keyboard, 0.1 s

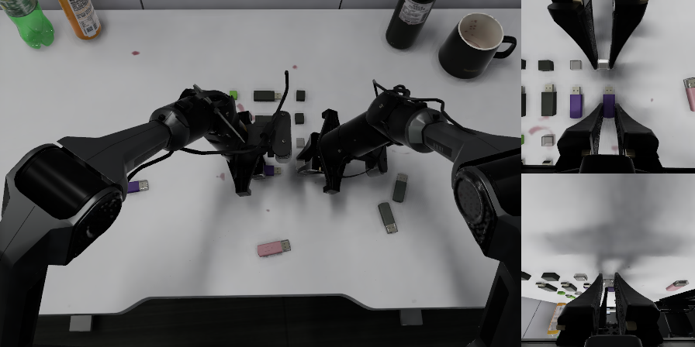R 96 836 350, -51 86 2, -3 0 -100, 17. L 14 838 342, 34 94 -1, -1 -1 -100, 18. Camera 852, 2 93 37, 100 -2 0

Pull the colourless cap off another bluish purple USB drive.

R> x9 L> x13
